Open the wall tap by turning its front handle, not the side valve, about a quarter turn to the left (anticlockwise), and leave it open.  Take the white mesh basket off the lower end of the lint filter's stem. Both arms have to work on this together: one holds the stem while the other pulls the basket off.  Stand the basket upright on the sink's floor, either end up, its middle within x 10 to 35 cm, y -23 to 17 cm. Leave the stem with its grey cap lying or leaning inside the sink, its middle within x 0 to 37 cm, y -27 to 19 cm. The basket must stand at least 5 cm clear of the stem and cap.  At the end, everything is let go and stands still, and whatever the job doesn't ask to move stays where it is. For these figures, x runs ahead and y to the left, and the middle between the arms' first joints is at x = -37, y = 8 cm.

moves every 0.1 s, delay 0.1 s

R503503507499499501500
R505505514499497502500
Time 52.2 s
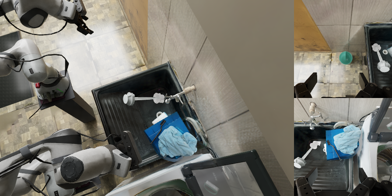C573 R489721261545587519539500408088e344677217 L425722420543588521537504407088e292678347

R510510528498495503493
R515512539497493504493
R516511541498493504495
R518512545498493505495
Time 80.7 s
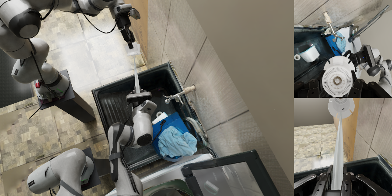C573 R486762348488547587599500513024e460717184 L482734393536538415478415452057e374654383

L494496513501503505490
L495497510501503505490
L495498508501504505490
L495498507501504505490
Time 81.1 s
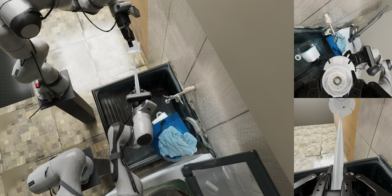C573 R486762348488548587599500513024e460717184 L482733395536539415478415452057e375654384

L495499507501503505490
L495499507500503505490
L495499506500502504490
L497499504500502503490
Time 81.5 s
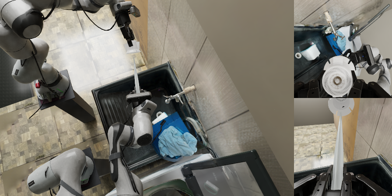C573 R486762348488548587599500513024e460717184 L481733396533540415479415452057e376654383

L499500502
hold
hold
hold
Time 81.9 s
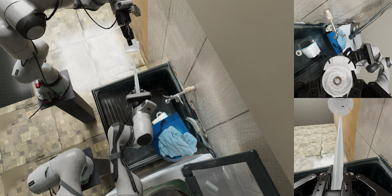C573 R486762348488548587599500513024e460717184 L480733397531541414481414452057e378655383

hold
L499498499
L499498499
R500502501499502501490 L498499499501500499490
R500504501498504502490 L498500500502500499490
R501508502495507504490 L497501500504500499490
R502511503493511505490 L497501500506501499490
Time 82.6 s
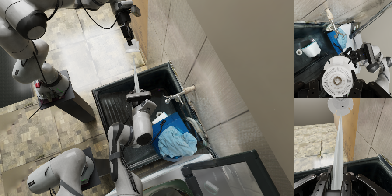C573 R486763349488548587599501513024e461715185 L480734397530541414481414452057e378655383

R502516504490516507490 L495503501509501499490
R502522505488519508490 L495505501512501499490
R503525504485521509490 L493507501516502499490
R505527503483522508490 L491508500517502499490
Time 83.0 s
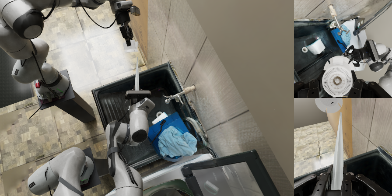C573 R485766351494553584599511500024e462701193 L478735398527550418480419445057e375654383

R508526501482523508490 L490508499518502499490
R511527499482524507490 L488508497518502499490
R513526497482524507490 L488508496518503499490
R514524497482525506490 L488508495517503499490
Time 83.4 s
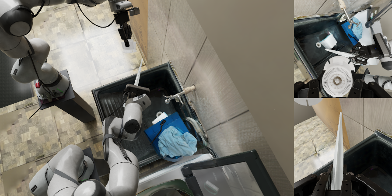C573 R483774354501565576595522480024e458679213 L475739401523566428479431430057e367652385

R513522497483525507490 L488508495517503498490
R513521497484525507490 L488509495517503498490
R513520498485525508490 L488510495518503498490
R513520498485525508490 L488510495518503498490
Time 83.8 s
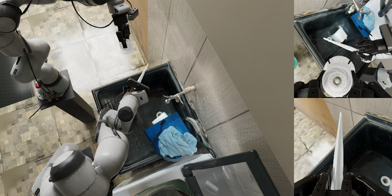C573 R483781355509577563587525457024e449664234 L472742402519579441477445419057e358651387

R513522499485525509490 L488510496518503498490
R513524500484525510490 L487510496518504498490
R513530502484525511490 L487510497518504498490
R512535503484525511490 L487511498518504498490
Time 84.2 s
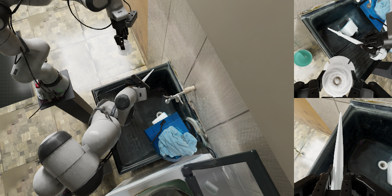C573 R484787356514586549573524437024e442660248 L468745403515589457474462411057e351650388

R512543505485523511490 L488510498517503498490
R512550505486522511490 L488510498515503498490
R510550503488518511490 L490509497512502498490
R510558503489516511490 L492508496510502497490
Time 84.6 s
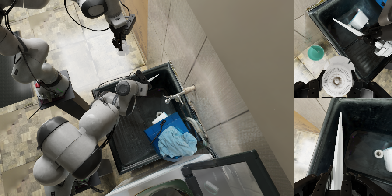C573 R487794360516592535557520420024e440661260 L465748404512596473471478407057e346650388

R511565502490514511490 L493507496509502497490
R511572502490513511490 L493507496509503497490
R508563499491510509490 L494506496507502497490
R508565500491509508490 L495505496506502498490
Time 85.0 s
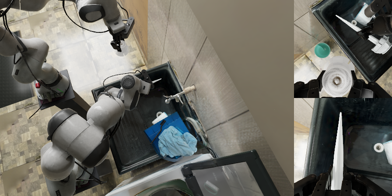C573 R490804363514595528545519413024e444667267 L463749405511598482469487406057e343650387

R509567499490508507490 L495505496506502498490
R510571499490509507490 L496505496506502498490
R507562497491507506490 L497505495505501497490
R507566496491507506490 L497505495504501497490
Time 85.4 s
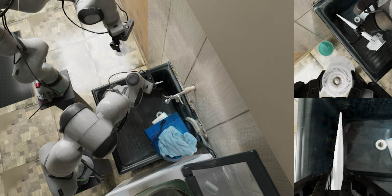C573 R492815367511597523538517409024e450675274 L462750405510599488467492406057e342650387

R507569495490507506490 L497504495503501497490
R508569494490507506490 L497504495503501497490
R507572494491506506490 L498504495503501497490
R505571493492505506490 L498504495503502497490
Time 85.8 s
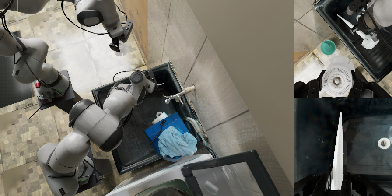C573 R495825370509598519533515407024e454683280 L462751405510599491467495406057e342650387

R503565490492504505490 L498504495502502497490
R501561488493503504490 L498503495502501497490
R500556486493503504490 L498503495502501497490
R499551485493503503490 L498503495502501497490
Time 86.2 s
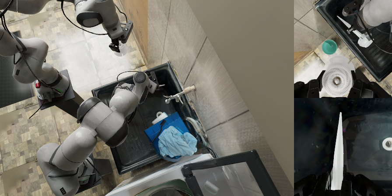C573 R497835373508598518530515406024e457692285 L461751406510599493467497406057e341650386

R498548484493502503490 L498503494502501497490
R497544482493502503490 L498503495
R496542481494502503490 L498502496
R496542480494502503490
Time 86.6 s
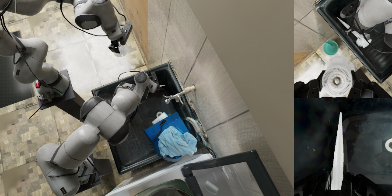C573 R498840375508598518530514406024e458696287 L461752404512599495466500406057e339650386

R497542480494502503490
R498542481494502503490
R498541482494502503490
R498539481494502503490
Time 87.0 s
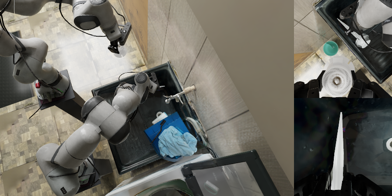C573 R498842375507598517530514406024e458698288 L460752404513599495466500406057e338651386

R499536481494502502490
R499534481494501502521
R499533481495501502521
R499532481495501502521
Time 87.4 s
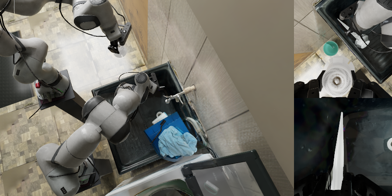C573 R498843375507598517529514405028e459699288 L460752404513599495466500406057e338651386

R497533479494501502513
R494531481495501503500
R493523486496501503500
R496512493
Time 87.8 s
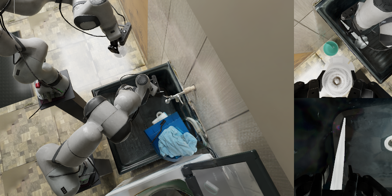C573 R498850371506599514528511405045e459702289 L460752404513599495466500406057e338651386

R499502498
R500496500
R500494500
R499495499 L502499501
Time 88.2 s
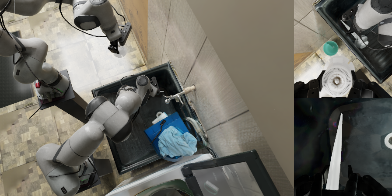C573 R498853370505599512527510404045e460705290 L460752404513599495466500406057e338650386

R498496498 L502499501
R498496498 L501499501
R498496498
R498496498
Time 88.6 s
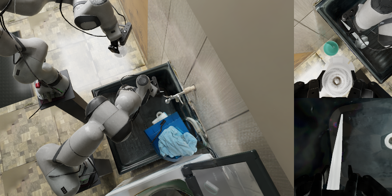C573 R498852370505599512527510404045e460705290 L461752404513599495466500406057e339650386

R497497498
R497498498
R497499497
R498500498
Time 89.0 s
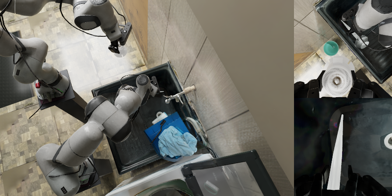C573 R498851370505599512528510404045e460704290 L461752404513599495466500406057e339650386

hold
hold
hold
hold
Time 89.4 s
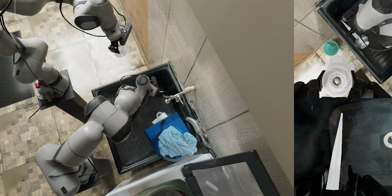C573 R497851370505599512528510404045e459703289 L461752404513599495466500406057e339650386

hold
R501489499
R500478498
R499464495
R497454493
R496455491
R494454487
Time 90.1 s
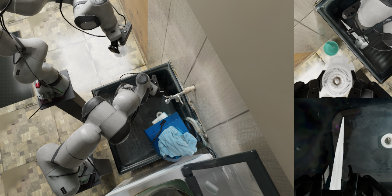C573 R498843370505599513527511404045e458697287 L461752404513599495466500406057e339650386

R492454484
R491456483
R490455480
R490454478
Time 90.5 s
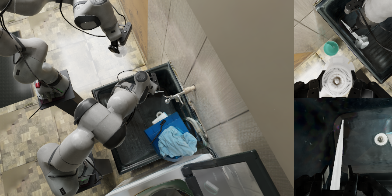C573 R496830367505599513528511404045e455686282 L461752404513599495466500406057e339650386

R489453476
R492464481
R492464480
R491463480
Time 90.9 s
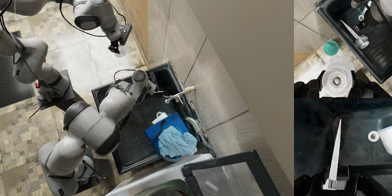C573 R494818362505599512528510404045e450676275 L461752404513599495466500406057e339650386

R490458479
R493465483
R494462481
R494461479
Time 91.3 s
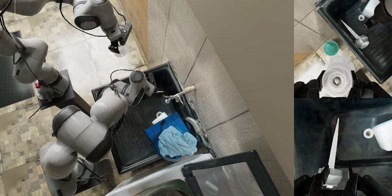C573 R491807356504599512528510404045e444667269 L461752404513599495466500406057e339650386

R494457476500500498500
R497464481
R497463478500499497500 L502501495
R497462476 L503503491
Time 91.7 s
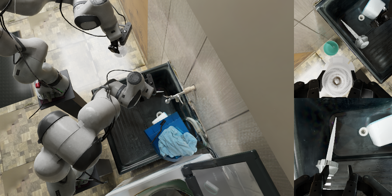C573 R489799350505599512528510404045e437661263 L461752404513599495466500406057e339650386

R497459472 L505505487
R500465478500500497500 L505506487
R501464475500500496508 L509511479
R500464473500499495508 L512515471
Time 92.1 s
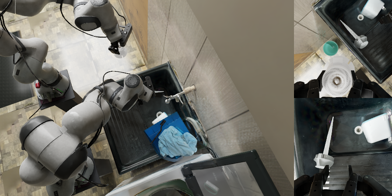C573 R487790342505599511528510405046e427655258 L461752403512599495465500406057e340650386

R500461469501499495505 L516518463
R502467476500499495500 L516516469
R503466474500499495505 L518519466
R503466472500499495505 L519520464
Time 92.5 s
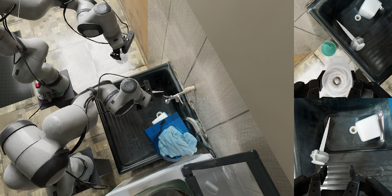C573 R486783333507599511529509405053e415652254 L463756395511599496464500407057e343650385

R504464468501499495500 L521523458
R506468474501499495500 L518520464
R506468472500499494506 L518521463
R506468470500498494506 L519521462
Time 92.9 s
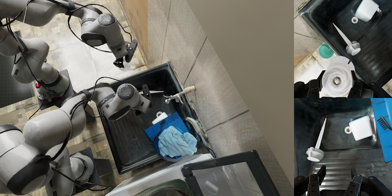C573 R486776324509599511530508405059e403650250 L467761385511599496464500407057e349649382

R506466466501498494500 L521522458
R505470474501498495500 L519519465
R504469474501498495505 L520520464
R503468473501498494505 L522520463
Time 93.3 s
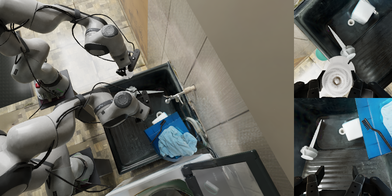C573 R487770313512599510531506405065e392650246 L471766374511599496464500407057e355649379

R504466470501498494500 L525521458
R504470477501498495500 L522518465
R503469476501498495506 L523519464
R503468474501498494506 L523521463
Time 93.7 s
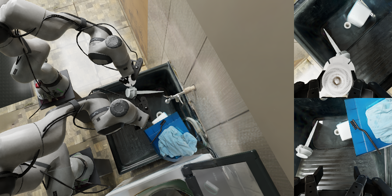C573 R487764302515598509532504405070e382651242 L475771364511599496464500407057e362650375

R504466470501498494505 L525523459
R504470476501498495500 L522520465
R505469474501498494506 L523524465
R506469472500498494506 L524527466
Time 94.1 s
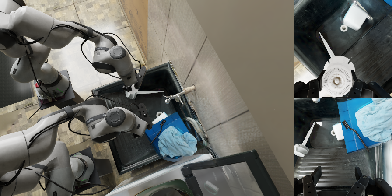C573 R487759293518598510533504406075e374654238 L479776355511599496464500407057e369652371

R507467466500498494506 L525531463
R507471472499498494500 L522527469
R508471471498498494500 L523532472
R509472471498498494500 L524536475
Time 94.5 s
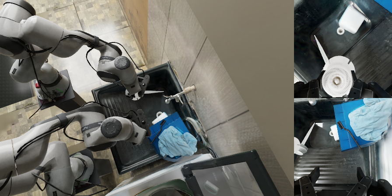C573 R487753285520597512534505406081e366657235 L483783346511599496464500407057e377655366

R510472469497498494500 L525541475
R510475474497499494500 L522535479
R510477477497499494506 L522539483
R510479480497499495506 L522542487
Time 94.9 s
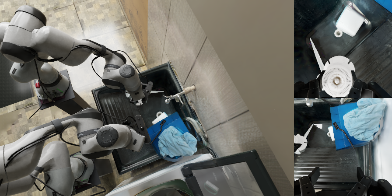C573 R487749278522597513536504407082e360660233 L488793341511599496464501407057e386659361

R510479479497499495500 L523547489
R510481482497499496500 L520540492
R510482485497500496500 L521542494
R510483487497500496500 L522543496
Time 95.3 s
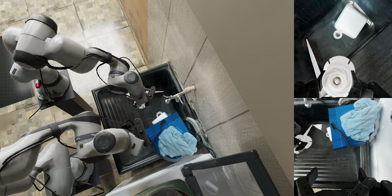C573 R487746274523596513536504407088e358662232 L491804339511599497465501406057e394665357

R510484487497500496500 L524547497
R510485488497500496500 L520540497
R511486489497500496500 L522542497
R510486491497500497500 L524543497
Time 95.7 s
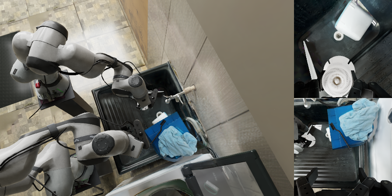C573 R487745273524596513536504407088e356663232 L496815340511599497466501406057e402672355

R511487492497500497500 L527546497498500498490
R511487492497500497500 L523539497
R511487493497500497500 L525541498497500498490
R510487495497500497500 L527542498497500498490
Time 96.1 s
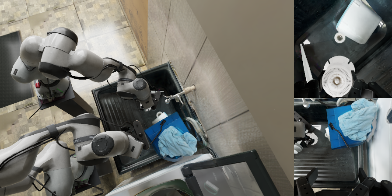C573 R487745272525596512536502407088e356663232 L501826340511599498466501406057e410681354

R508490498 L530545499497500498490
R505494500 L526538499498500498490
R503498501 L527541498498500498490
L527544497497500498490
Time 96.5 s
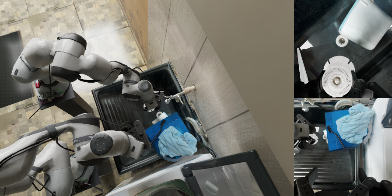C573 R489742270528596511537500407088e356663232 L506836342510599498466501406057e416690354

R500502501 L528548496497500498490
R500502501 L522539497497500498490
R500502501 L520542496497500498490
R500502501 L518544495497500498490
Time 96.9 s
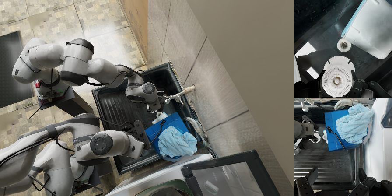C573 R489742270528596510537500407088e356663232 L512846342510599497466501406057e422701354

L518545494497500498490
L514537494498500498490
L512534494498500498490
L510530494498500498490
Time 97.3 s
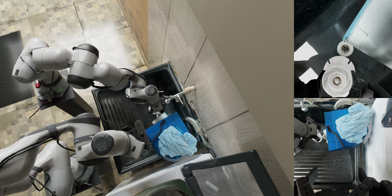C573 R489742270527596510536500407088e356663232 L515857342510599497465501406057e425711354

L509527494498500498490
L508525495498500498490
L506523495497500498490
L505518496497500498490
